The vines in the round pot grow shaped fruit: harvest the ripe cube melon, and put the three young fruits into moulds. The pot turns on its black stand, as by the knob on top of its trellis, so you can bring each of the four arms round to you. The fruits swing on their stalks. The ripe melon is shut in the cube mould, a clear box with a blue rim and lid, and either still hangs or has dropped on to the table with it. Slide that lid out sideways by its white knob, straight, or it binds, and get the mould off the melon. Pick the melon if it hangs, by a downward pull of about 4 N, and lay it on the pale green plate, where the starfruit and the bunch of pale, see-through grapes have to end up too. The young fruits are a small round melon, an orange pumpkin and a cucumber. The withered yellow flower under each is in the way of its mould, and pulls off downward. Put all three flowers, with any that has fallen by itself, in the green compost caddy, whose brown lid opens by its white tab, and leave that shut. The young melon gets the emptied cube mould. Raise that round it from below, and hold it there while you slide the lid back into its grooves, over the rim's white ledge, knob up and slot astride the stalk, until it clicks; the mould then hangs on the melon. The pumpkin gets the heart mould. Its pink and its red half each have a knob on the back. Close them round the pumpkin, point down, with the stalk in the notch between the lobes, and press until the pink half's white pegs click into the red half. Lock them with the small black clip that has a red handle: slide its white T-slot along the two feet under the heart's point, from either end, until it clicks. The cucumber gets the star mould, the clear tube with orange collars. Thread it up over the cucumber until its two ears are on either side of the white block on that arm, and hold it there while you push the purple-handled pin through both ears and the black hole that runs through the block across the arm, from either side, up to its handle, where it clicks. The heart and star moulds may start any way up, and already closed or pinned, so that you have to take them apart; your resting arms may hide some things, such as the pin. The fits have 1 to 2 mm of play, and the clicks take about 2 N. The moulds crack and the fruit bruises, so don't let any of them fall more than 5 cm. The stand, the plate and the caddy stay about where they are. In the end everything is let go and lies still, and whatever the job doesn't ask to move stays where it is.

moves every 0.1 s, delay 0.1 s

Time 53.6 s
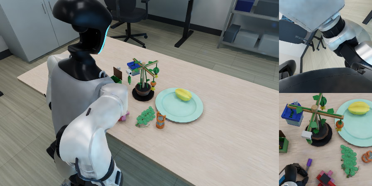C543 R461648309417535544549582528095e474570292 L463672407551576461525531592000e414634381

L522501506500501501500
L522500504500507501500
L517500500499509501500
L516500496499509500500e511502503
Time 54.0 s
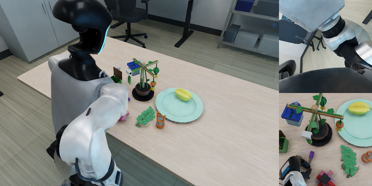C543 R461648309417535544549582528095e474570292 L470672411551578462523530593000e421636385

L516500495499508500500e511502500
L515500497500508500500
L513500497499507500500
L511500496500507500500
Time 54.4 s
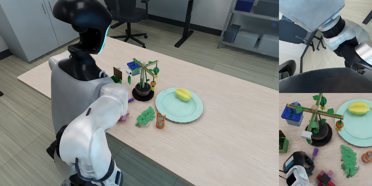C543 R461648309417535544549582528095e474570292 L474673412547577458530531590000e425636387

L511499496500507500500
L511499495500507499500
L512499495499507499500e508501499
L510499494499505499500
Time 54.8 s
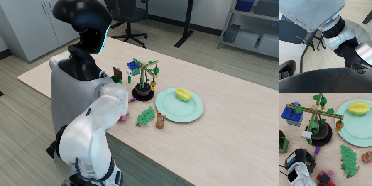C543 R461648309417535544549582528095e474570292 L476673413545578456534531589000e426636389

L509499494500504499500
L508498494500504498500
L508498493500504498500
L508498493499504498500
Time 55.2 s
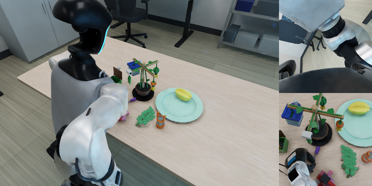C543 R461648309417535544549582528095e474570292 L476673413544578456534531589000e427637389

L508498493500504498500
L508498493499504498500
L508498493500504498500
L507498494500503498500
L506497495500503499500
L504496497500502499500
L502496498500501500500
L501492500
L500489501502502499500
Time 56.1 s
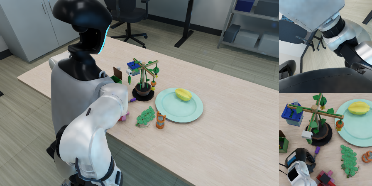C543 R461648309417535544549582528095e474570292 L476673413543578455534533588000e427636389

L502488502506508497500e494500498
L506489501510513495500e491500496
L507492502512517494500
L509492502513519493500
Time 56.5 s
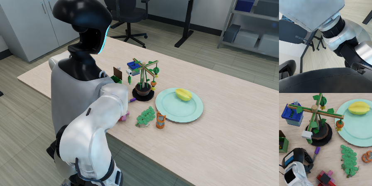C543 R461648309417535544549582528095e474570292 L474671414540580456540528587000e424636389

L509494501513520493500
L509494500513521492500
L509495500513521492500
L509494499512521492500
